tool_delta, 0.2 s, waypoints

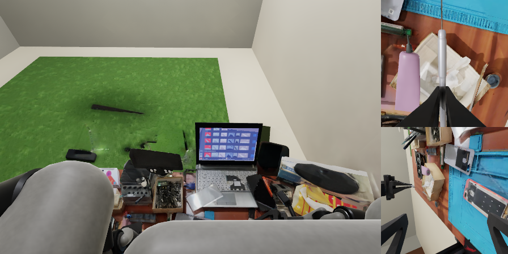R 233 681 198, -86 50 13, 50 87 0, 89. L -154 717 140, 24 97 -2, 17 -6 -98, 6. Base. Camera 864, 0 72 70, 100 0 0

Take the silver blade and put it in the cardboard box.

R500500500500500500501 L492498498502498507494 B500500500
